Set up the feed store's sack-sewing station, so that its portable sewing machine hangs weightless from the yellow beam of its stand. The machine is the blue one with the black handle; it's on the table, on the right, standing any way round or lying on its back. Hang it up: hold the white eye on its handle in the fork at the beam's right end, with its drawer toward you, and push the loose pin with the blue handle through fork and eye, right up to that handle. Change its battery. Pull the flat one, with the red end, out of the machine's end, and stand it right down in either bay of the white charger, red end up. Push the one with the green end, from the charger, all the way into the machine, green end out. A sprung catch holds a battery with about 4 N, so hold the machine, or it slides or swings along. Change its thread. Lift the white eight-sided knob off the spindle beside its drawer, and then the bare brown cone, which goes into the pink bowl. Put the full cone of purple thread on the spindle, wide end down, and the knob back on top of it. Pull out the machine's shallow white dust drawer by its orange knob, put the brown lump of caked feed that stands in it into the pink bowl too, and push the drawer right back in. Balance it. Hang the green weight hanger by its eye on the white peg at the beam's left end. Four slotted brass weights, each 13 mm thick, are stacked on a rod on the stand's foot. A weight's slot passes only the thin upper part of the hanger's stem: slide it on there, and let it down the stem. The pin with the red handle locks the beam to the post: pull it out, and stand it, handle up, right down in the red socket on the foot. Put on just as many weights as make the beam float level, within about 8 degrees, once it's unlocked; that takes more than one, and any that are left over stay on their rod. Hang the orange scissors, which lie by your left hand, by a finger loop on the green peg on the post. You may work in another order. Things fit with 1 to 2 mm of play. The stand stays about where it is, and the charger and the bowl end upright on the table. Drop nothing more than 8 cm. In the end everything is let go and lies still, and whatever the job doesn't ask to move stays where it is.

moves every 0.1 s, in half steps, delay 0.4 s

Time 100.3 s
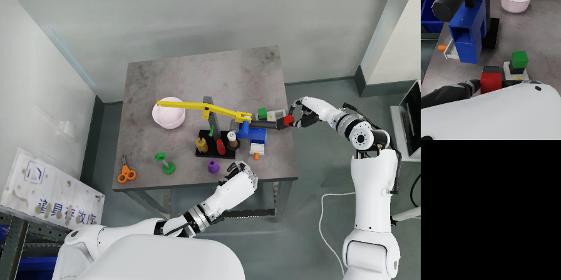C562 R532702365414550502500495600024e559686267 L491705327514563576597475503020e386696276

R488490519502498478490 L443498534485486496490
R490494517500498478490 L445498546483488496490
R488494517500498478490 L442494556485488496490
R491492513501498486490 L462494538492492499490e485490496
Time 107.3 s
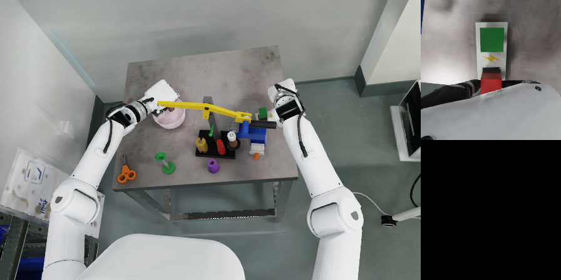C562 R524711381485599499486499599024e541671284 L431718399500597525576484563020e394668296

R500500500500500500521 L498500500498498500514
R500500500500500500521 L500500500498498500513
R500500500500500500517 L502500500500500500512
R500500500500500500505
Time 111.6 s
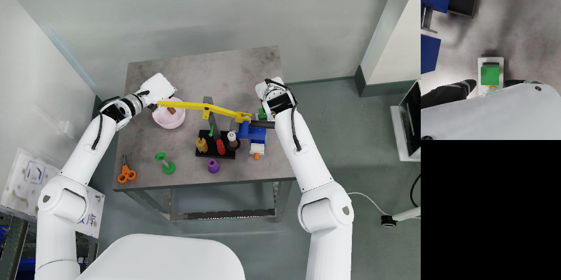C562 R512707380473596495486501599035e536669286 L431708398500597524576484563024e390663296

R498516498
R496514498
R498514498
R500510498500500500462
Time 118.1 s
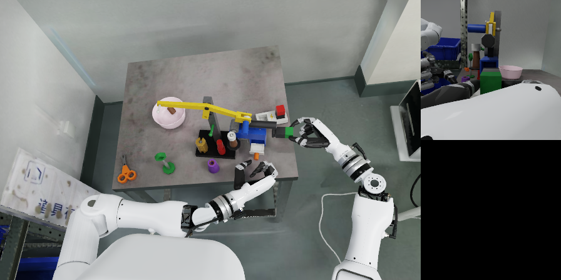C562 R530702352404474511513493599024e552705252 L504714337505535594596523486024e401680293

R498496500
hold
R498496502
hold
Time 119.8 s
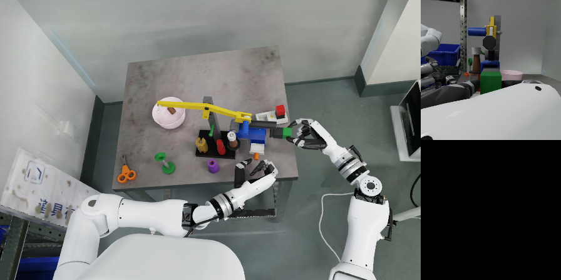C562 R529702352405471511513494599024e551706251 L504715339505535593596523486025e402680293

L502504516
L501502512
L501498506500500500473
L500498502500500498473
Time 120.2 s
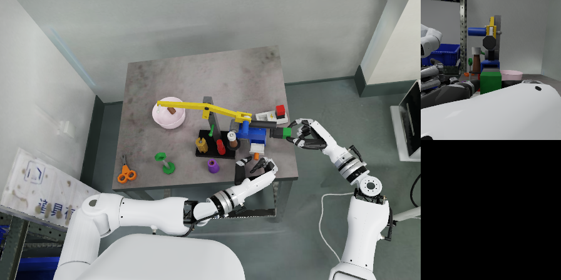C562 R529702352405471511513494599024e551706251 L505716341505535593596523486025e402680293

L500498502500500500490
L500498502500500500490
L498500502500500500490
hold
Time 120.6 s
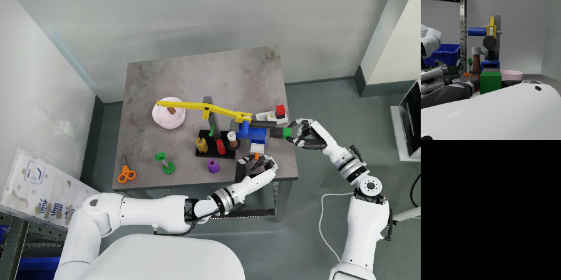C562 R529702352405471511513494599024e551706251 L505716343505535594596523486013e403680293

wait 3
L497500512
L496500523
L495500527
L495500525
L494500521
L498498514
L497498512
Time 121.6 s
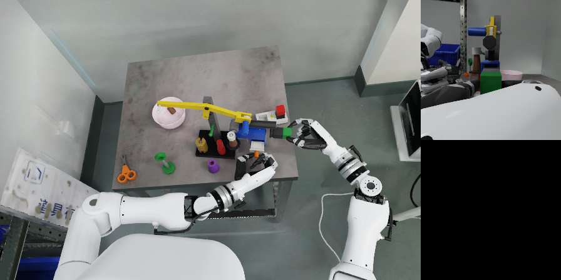C562 R529702352405471511513494599024e551706251 L505716346506535593596523485013e403679293

L498498514
L498500516
L498498516
L499498508
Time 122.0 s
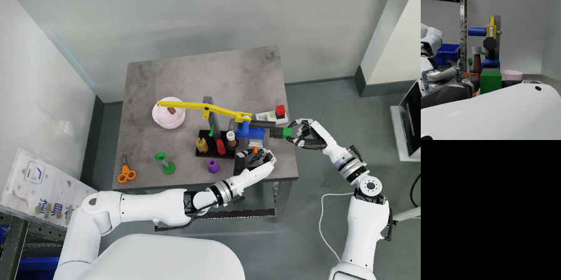C562 R529702352405471511513494599024e551706251 L504716348506535593596523485013e403679293

L500498504
hold
hold
hold
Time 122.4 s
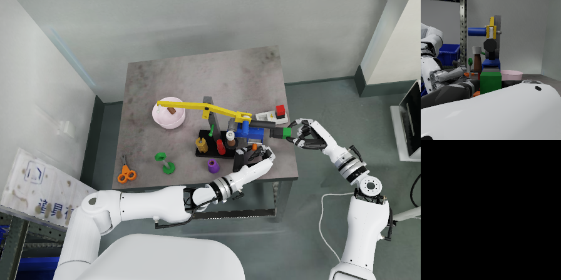C562 R529702352405471511513494599024e551706251 L504716351505535593596523486013e403678294

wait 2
R492502501502502500490
R486502501502502502490
R482506502502502502490
R484506502502504502490
R488504501
R490506499
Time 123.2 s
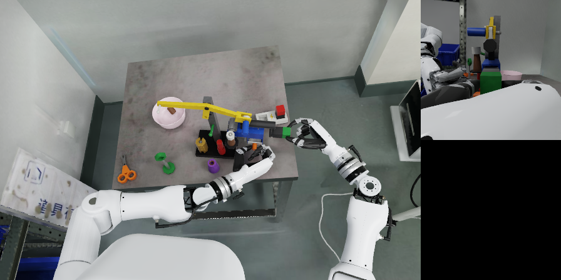C562 R528702352405471511514493599024e550707251 L504716351505535593596523486013e403678294

R490504501
R492504501
R490504501
R488504501
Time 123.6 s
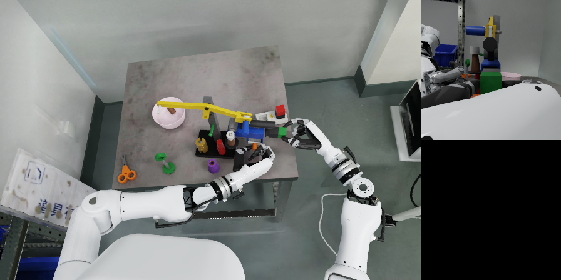C562 R525702352406470513516491598024e548708250 L504716351505535593596523486013e403678294

R490502499
R494502499
R496504498
R498506500
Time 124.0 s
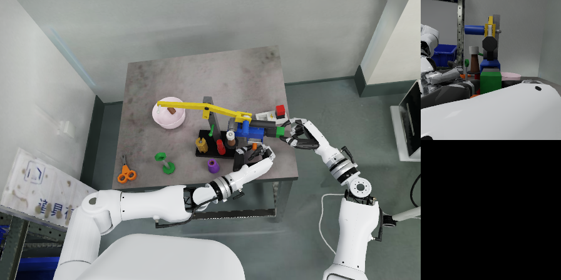C562 R524702353406470513516491598024e547709250 L504716351505535593596523486013e403678294

R498504500
hold
hold
hold
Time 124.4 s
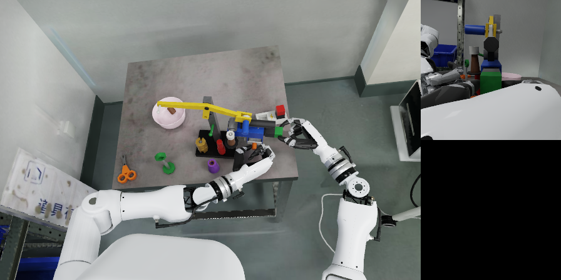C562 R523702353406470513516491598024e547709250 L504716351505535594596523486013e403678294

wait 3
R494504501
R486504503500498500490
R488502501
R488500501 L502498502
R486500503
R486500503500498502490
R486500503
R484500502 L502498502
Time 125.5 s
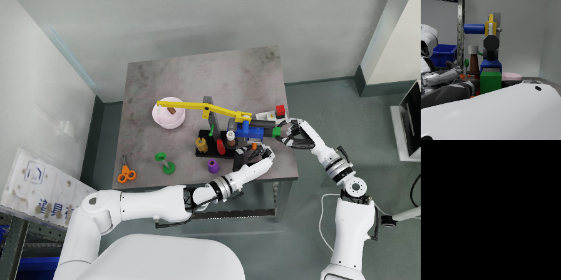C562 R521702353405470512516491598024e546709250 L504716351505535593596523486013e403678294

R484498502 L502498502
R488500501
R494500501
R496500498
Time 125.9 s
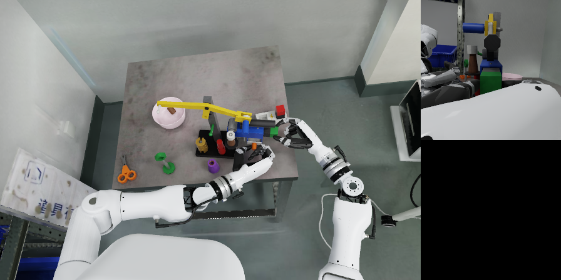C562 R519702354406469512515491598024e545709251 L503716351505535593596523486013e403678294

R496500498
R496500498
R496500498
R496500498
R496500498
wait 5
R496500498500498500521 L500498502500500500520
R496500498500498500521 L500498502500500500520
R496500498500498500517 L500500500500500500514
R508494503502502502505 L494516497498500502505
R508494503 L494516497
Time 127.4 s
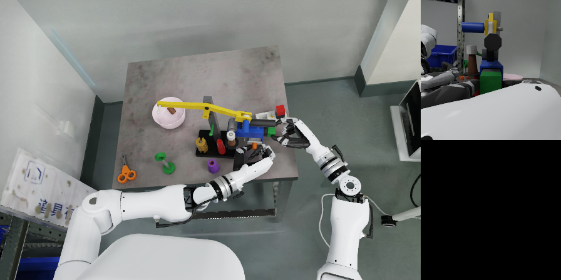C562 R518702354406469512515491598024e545710251 L504716352505535593596523486013e403678294

R504496504 L494510501
R504496502 L494506501
L496504500
hold
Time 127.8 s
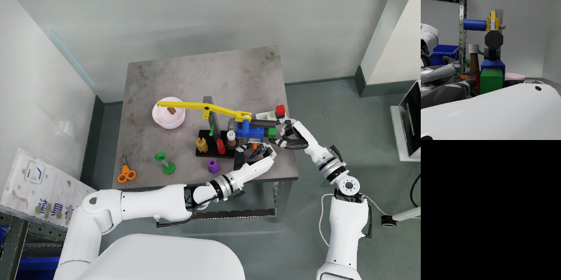C562 R517703354406469511514492599035e544710251 L505715352506534594596522486024e403678294

hold
hold
R520506498 L498492478
R542514496 L496486458
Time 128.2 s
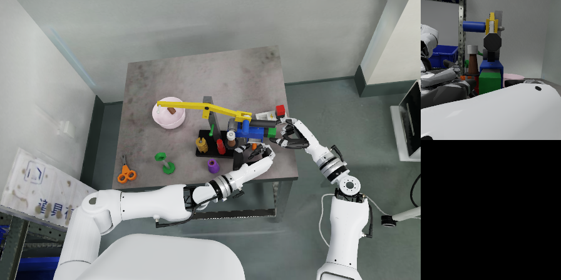C562 R518703354406469511514491599035e545709251 L504716352506535594596523486024e403678294

R543514491495506487500 L480478448498502498500
R533510488487514473500 L464476447496502498500
R516504482489514473500 L444476464494502497500
R506508479491510477500 L435474479493504495500
R500506482492508479500 L428472488495502494500
R501504488494506485500 L451480493
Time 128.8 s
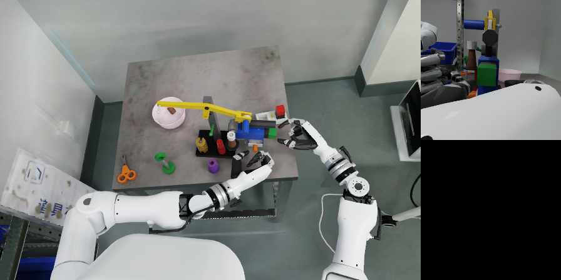C562 R525704353404477517519494598035e548709249 L500712342507536593596522485024e396677293

R499502488496506484500 L451480497496502496500
R497502488496510480500 L441474498493506495500
R497498486496510480500 L428468504495504494500
R495500488497506486500 L448476504
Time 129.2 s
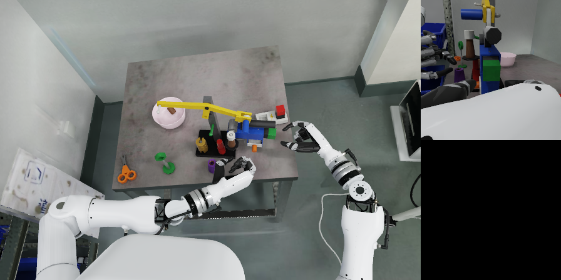C562 R526703350403492524524495597035e551710243 L488708338509539591597519482024e383672289

R495500488498506484500 L450474505496502496505
R495498488498508480500 L444468502493504493505
R495494487498510478500 L429462510493504493500e437470452
R497498490499506486500 L454476507496502496500
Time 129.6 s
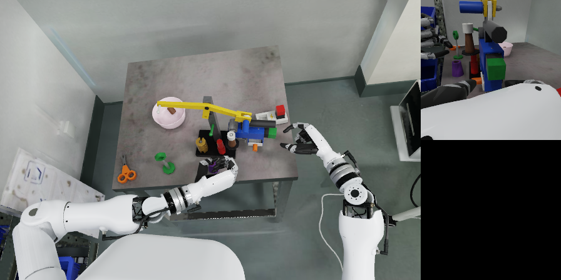C562 R525702348405504530530494595035e553711240 L477704338514543589596515478024e371667284

R493494489500508482500 L460480504496500496500
R492494485499514470500 L461478496493506493500
R486484481502514466500 L468480503497502494500
R490482483504514465500 L487490507
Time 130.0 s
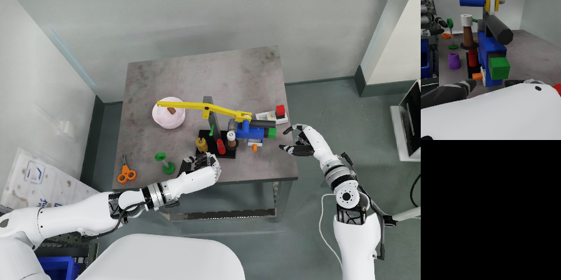C562 R524701346408516535534491594035e555710238 L466699338518546587596510474026e362662278

R488478485506512465500 L500496502
R489476487508512465500 L500496502
R489476489510512465500 L502496502
R489476489510510465500 L502496502
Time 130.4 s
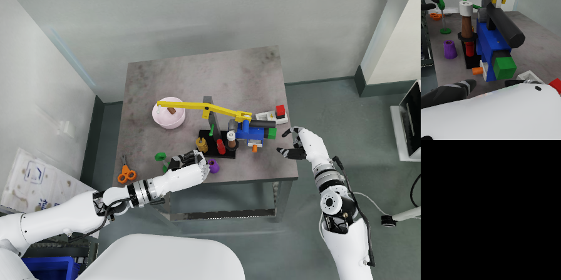C562 R522700344417534543540484590035e557709238 L461696338522549585596506472026e357660274

R491474491511508467500e490496523
R493470493513510466500e480502524
R475484489511506469500
R479480490513506468500
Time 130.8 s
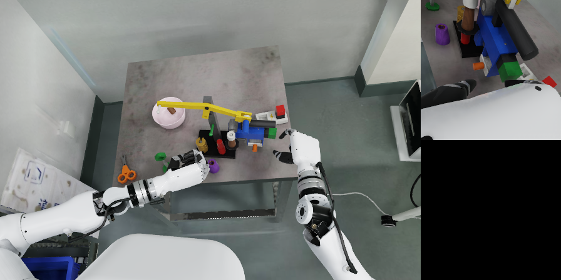C562 R518697340434554553542467585035e559706241 L461696338521549585596506472026e357660274

R487476493515506466500e475512511
R483480494515504468500e462526500
R473494491513500470500
R475498491513500470500
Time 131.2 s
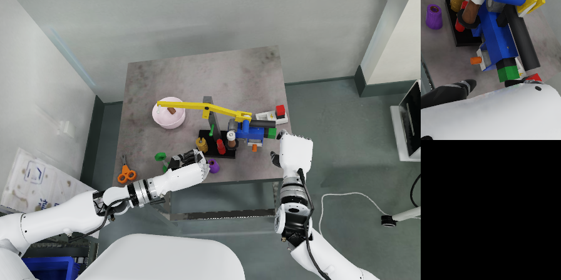C562 R516694338454563562536450579035e557706245 L462696338522548585596506472026e357660274

R483494492515502468500e459534476
R483494492515502468500e456538468
R475508489513498470500
R479504492513498468500
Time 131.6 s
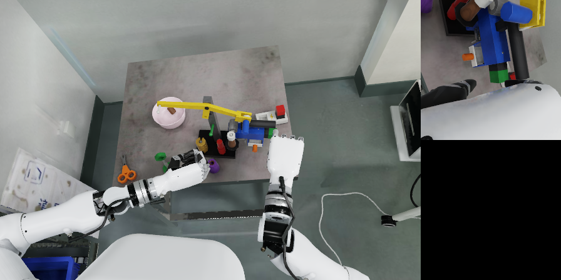C562 R514690337469565570525435572035e553708246 L462696338522548585596506472026e357660274

R487500493515498466500e493512475
R487498495517496468500e495512472
R485504494515496468500
R485504494515496468500
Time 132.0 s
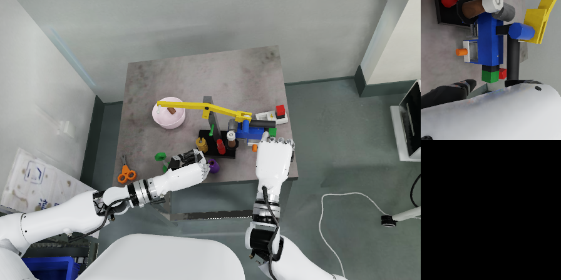C562 R510688336486560579506421561035e548713241 L462696338522548585596506472026e357660274

R487502495517494468500
R488502497517494466500
R490502499517494466500
R488502499517492468500
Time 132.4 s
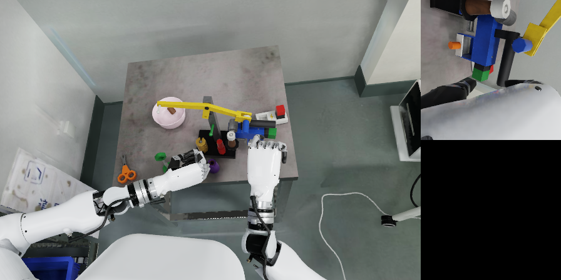C562 R507687335497551586485415550035e549713238 L462696338522548585596506472026e357660274

R490500499519492468500e519492488
R490500499519490468500e519492488
R488508499515490468500
R488508499517490466500
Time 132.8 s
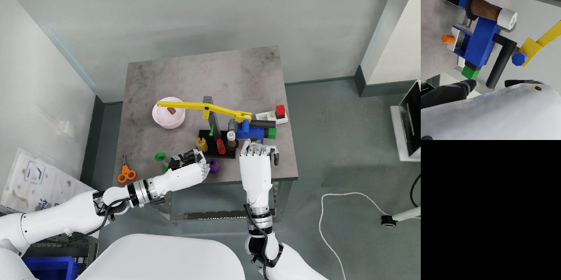C562 R504687335503540592463415538035e553712236 L462696338522548585596506472026e357660274

R488504501517488468500
R490502503517488468500
R490502505519488468500
R490504505519486468500e517486504
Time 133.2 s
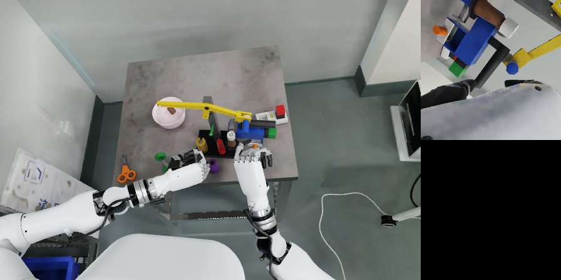C562 R502687335503526596441422523035e558709235 L462696338522548585596506472026e357660274

R488504505517486468500e515486504
R486510503515486468500
R487510505515484468500
R489506507517484468500
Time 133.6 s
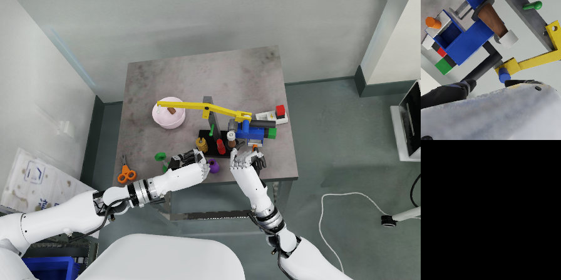C562 R500687336499515599426434509035e562706237 L462696338522548585596506472026e357660274

R489506509517484470500
R489506509517484470500e504486520
R489506511517484470500e502488520
R485512510515482470500
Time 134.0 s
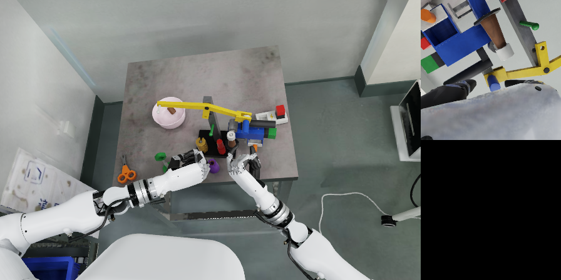C562 R497689337488504599411454492036e565702240 L462696338522548585596506472026e357660274

R485508512513484472500
R489502513512488477500
R491502511510488481500
R495500507507492489500e491502509
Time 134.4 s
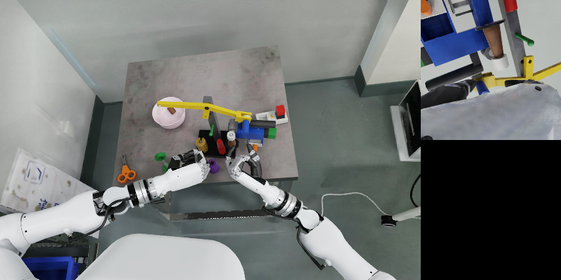C562 R495691338477498597406473478036e567699244 L462696338522548585596506472027e357660274

R495498509505494491500e491504507
R488510505503492488500
R489508509506490485500
R493500509507492487500
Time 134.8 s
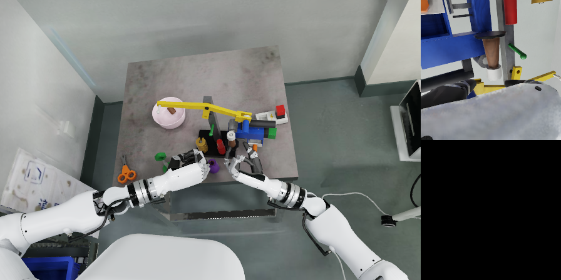C562 R494691341468494595406491467036e567695249 L462696338522548585596506472027e357660274

R494498505503496494500
R496498502
hold
R496502498
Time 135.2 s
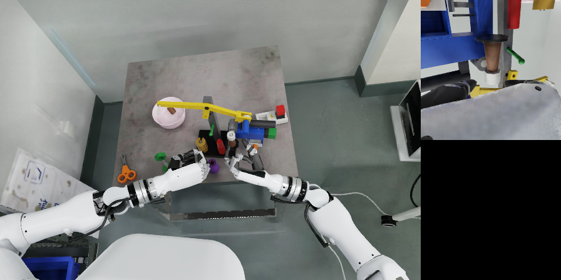C562 R492693343462495592408500462036e566695252 L462696338522548585596506472027e357660274

R496502498
hold
hold
hold
